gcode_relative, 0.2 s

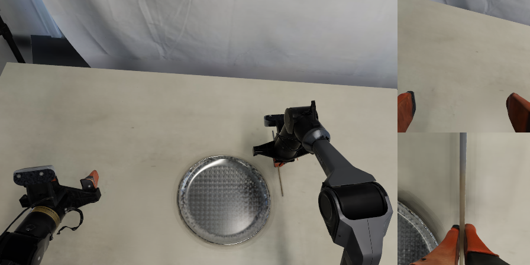R 401 -211 61, -1 0 -100, 12 -99 0, 4. L 244 288 215, 82 -1 -58, 11 -98 17, 85. Camera -14 7 911, 50 1 -87, 7 -100 3

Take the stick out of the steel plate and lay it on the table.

T1 G91 G1 X2.6 Y-10.1 Z-20.6 A0.1 B0.1 C-3.1 S0.0
T2 G91 G1 X6.2 Y-9.5 Z-8.9 A-1.0 B5.1 C-1.3 S77.6
